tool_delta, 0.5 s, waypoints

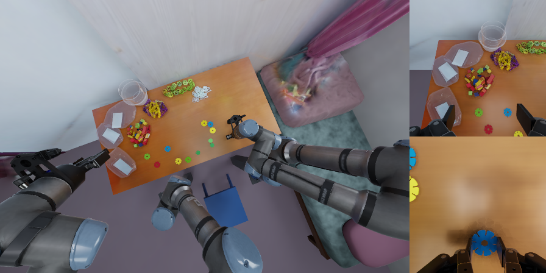R 192 866 93, 0 100 0, 94 0 35, 38. L -401 469 -21, -18 88 44, 93 1 35, 88. Camera 890, -1 100 10, 100 1 0

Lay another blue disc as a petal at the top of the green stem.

R500500488500500500486 L500500500
